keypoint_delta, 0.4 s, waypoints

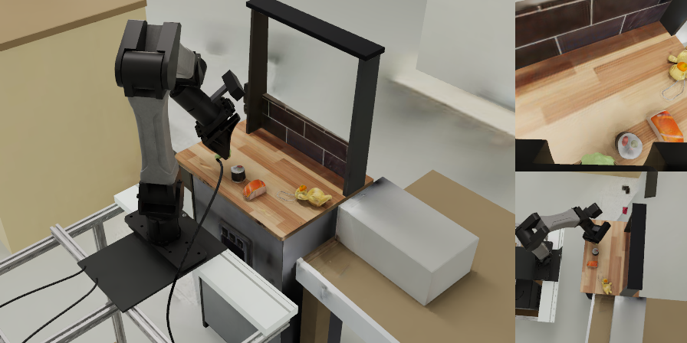R -82 873 1204, 62 78 10, 24 -7 -97, 31. Camera 927, 0 61 79, 100 0 0

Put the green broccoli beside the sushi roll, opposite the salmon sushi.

R498532507508497472492503532
